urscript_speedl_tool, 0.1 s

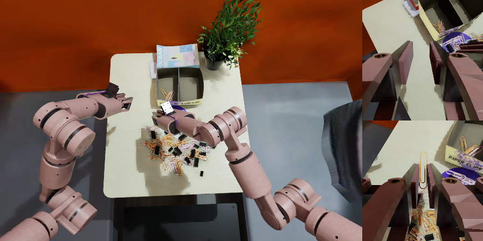R -66 818 313, -43 78 45, 85 19 49, 9. L -161 734 333, 26 83 49, 89 -1 -45, 20. Camera 943, 2 94 34, 100 -2 0

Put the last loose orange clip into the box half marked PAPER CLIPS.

speedl(in_tool([0.104, 0.117, 0.065, 0.04, 0.25, -0.30]), a=5) # right
rq_move(231) # right
speedl(in_tool([0.000, 0.000, 0.000, 0.00, 0.00, 0.00]), a=5) # left
rq_move(187) # left
